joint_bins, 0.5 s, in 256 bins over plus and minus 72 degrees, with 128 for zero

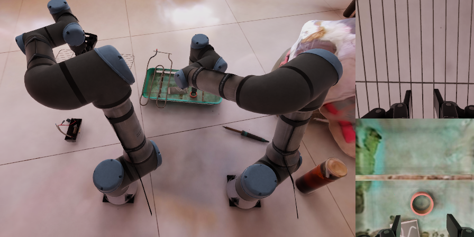R joints -54 -108 -106 -55 90 130, 528 -54 80, 0 0 -100, -100 6 0, 62. L joints -56 -106 -91 -73 90 127, 563 501 192, 0 0 -100, -100 6 0, 32. Camera -187 25 985, 49 0 -87, 3 -100 1

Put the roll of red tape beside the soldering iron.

128 128 128 128 128 128 181 128 128 128 128 128 128 0
